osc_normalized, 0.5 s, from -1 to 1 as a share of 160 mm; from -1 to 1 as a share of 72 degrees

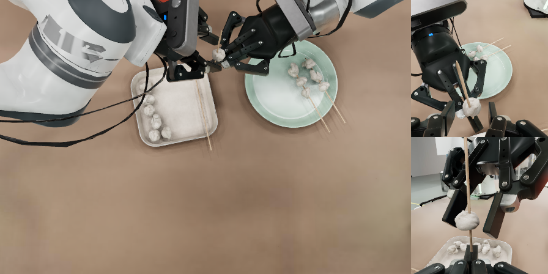R 275 -53 96, -47 86 -21, 88 48 -1, 2. L 277 -52 144, -3 -71 -71, -100 5 -1, 44. Camera 1 -1 858, 19 -5 -98, 0 -100 5

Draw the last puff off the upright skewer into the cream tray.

[0.000, 0.000, 0.000, 0.000, 0.000, 0.000, 1.00, -0.003, -0.004, 0.000, 0.000, 0.000, 0.000, 0.02]
